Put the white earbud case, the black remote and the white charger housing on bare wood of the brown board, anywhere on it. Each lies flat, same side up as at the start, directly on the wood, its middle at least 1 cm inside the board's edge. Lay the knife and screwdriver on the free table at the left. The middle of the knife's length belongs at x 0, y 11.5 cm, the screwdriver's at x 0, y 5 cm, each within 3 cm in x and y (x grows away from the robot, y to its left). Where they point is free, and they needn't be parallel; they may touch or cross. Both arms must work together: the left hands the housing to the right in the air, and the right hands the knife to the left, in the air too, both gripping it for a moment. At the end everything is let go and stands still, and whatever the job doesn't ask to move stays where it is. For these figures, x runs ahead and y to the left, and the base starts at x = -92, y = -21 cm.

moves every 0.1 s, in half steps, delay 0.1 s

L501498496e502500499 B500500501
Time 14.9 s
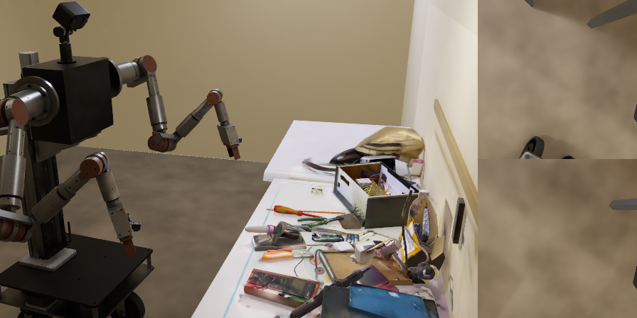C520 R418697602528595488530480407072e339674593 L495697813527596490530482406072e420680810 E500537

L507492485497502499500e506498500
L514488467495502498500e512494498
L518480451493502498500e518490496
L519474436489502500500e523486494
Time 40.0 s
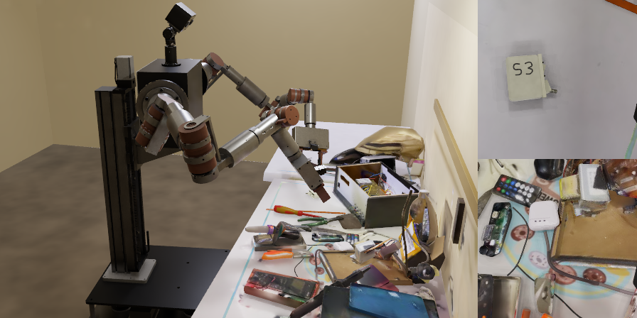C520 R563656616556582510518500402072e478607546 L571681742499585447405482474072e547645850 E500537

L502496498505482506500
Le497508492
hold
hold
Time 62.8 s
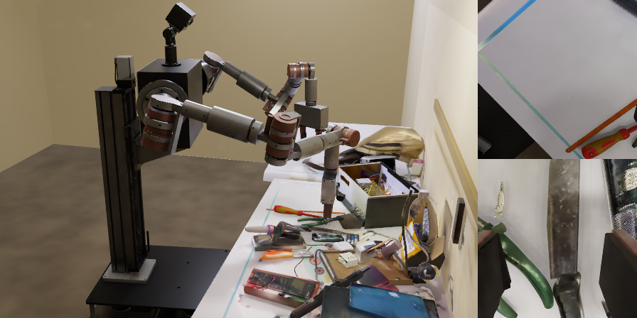C520 R577696662500600500475500403041e527619604 L572660753504600499563497423072e551627817 E500537

R495592490e490546505
R493546495e494524503
R496512500
hold
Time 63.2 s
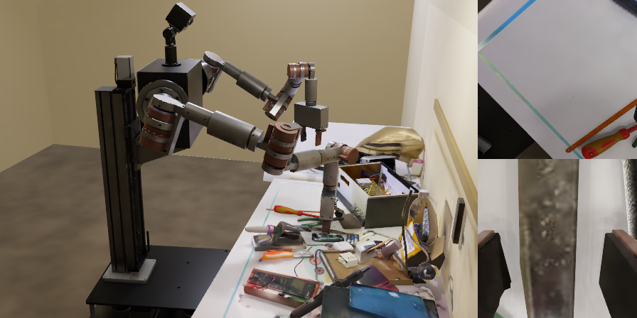C520 R576709660499600500476499403041e525625604 L572660753504600499563497423072e551627816 E500537

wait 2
R502502500500498498500
R502504500
hold
R500504500
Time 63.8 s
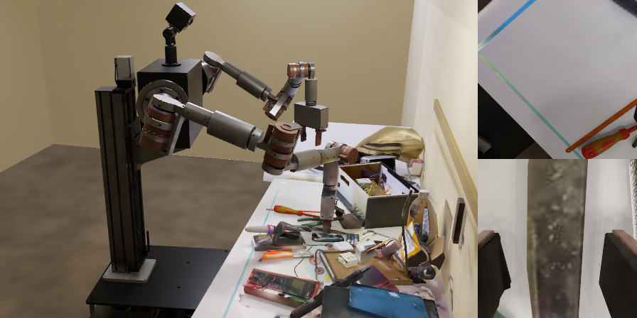C520 R576709661500600500477500403041e525625604 L572660753504600499563497423072e551627816 E500537

R500504500
R500504500
R500504500
R500506500
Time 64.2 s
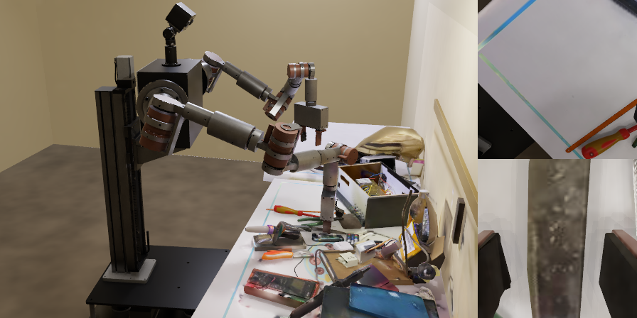C520 R576710661500600500477500403041e525625604 L572660753504600499563497423072e551627816 E500537

R500504500
R500504500
R500504500
R500506500
R500500500
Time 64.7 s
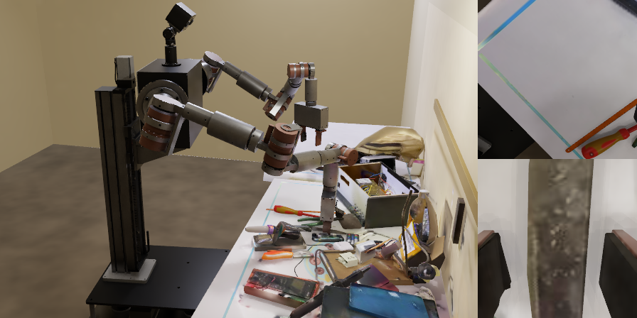C520 R576710661500600500477500403041e525625604 L572660753504600499563497423072e551627816 E500537

R500500500
hold
R500500500
R498498498
R498496498
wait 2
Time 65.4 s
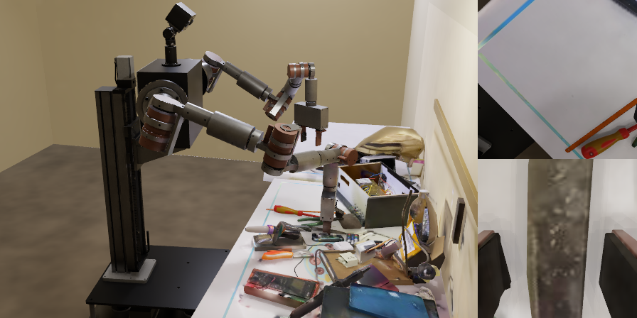C520 R576710661501600500477500403041e525625604 L572660752504600499563497422072e551627816 E500537

hold
R500502500500500500460
R500502500500500500460
R500500500500500500476
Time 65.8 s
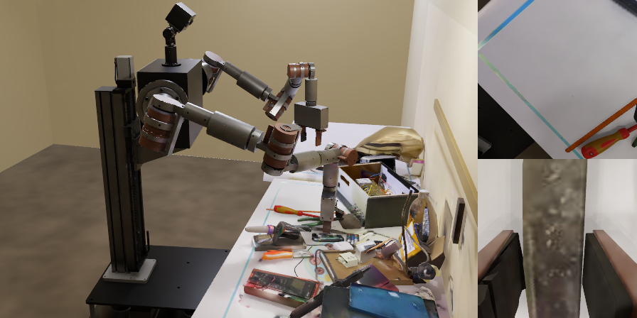C520 R576710661501600500477500403025e525625604 L572660752504600499563497422072e551627816 E500537

R500500500500500500476
R500500500500500500476
R500492500
R500484500
R500478500
R500474500
